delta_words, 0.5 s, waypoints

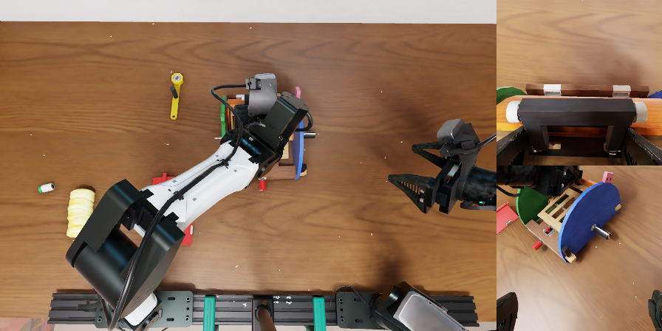R 280 554 189, -69 53 50, 67 21 71, 83. L 21 658 360, -6 60 80, 100 2 6, 56. Camera 786, 0 95 32, 100 0 0

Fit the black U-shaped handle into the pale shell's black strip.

R right 0 tipaway 0 close 1 L right 7 near 2 cw 1 tipright 1 open 15
